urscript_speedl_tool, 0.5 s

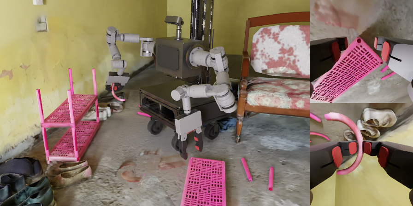R -386 736 2366, -34 67 66, -93 -15 -33, 3. L 244 926 1579, 14 99 5, 85 -15 50, 106. Camera 1042, 0 34 94, 100 0 0

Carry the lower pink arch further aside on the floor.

speedl(in_tool([-0.019, 0.005, 0.050, -0.04, -0.08, -0.07]), a=5) # right
rq_move(255) # right
speedl(in_tool([0.000, 0.000, 0.000, 0.00, 0.00, 0.00]), a=5) # left
rq_move(0) # left
